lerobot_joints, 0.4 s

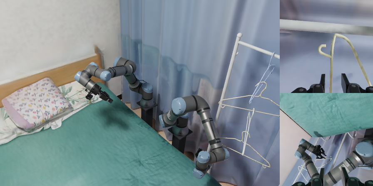R joints -72 -121 -42 -130 144 34, 569 22 478, -46 70 -55, -58 -70 -41, 30. L joints -19 -124 -89 -145 148 87, 51 682 214, -97 -23 -1, 1 -8 100, 30. Camera 1254 1326 1598, -48 -65 -58, -81 59 0
{"right_j1.pos": -71.8, "right_j2.pos": -120.8, "right_j3.pos": -41.7, "right_j4.pos": -129.6, "right_j5.pos": 143.8, "right_j6.pos": 33.8, "right_grip.pos": 35, "left_j1.pos": -18.7, "left_j2.pos": -124.3, "left_j3.pos": -89.0, "left_j4.pos": -145.3, "left_j5.pos": 147.7, "left_j6.pos": 86.6, "left_grip.pos": 34}

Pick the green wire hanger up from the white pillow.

{"right_j1.pos": -73.0, "right_j2.pos": -120.6, "right_j3.pos": -42.8, "right_j4.pos": -127.9, "right_j5.pos": 143.2, "right_j6.pos": 32.0, "right_grip.pos": 34, "left_j1.pos": -19.0, "left_j2.pos": -124.4, "left_j3.pos": -88.9, "left_j4.pos": -145.4, "left_j5.pos": 147.6, "left_j6.pos": 86.5, "left_grip.pos": 34}
